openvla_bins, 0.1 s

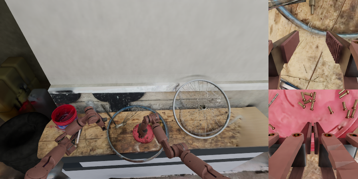R 51 419 1237, -10 62 77, 52 69 -49, 4. L -248 312 1177, 14 55 83, 42 72 -55, 45. Camera 1190, 3 -70 -71

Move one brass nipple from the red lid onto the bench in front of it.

129 124 124 128 128 128 0 128 128 128 128 128 128 144
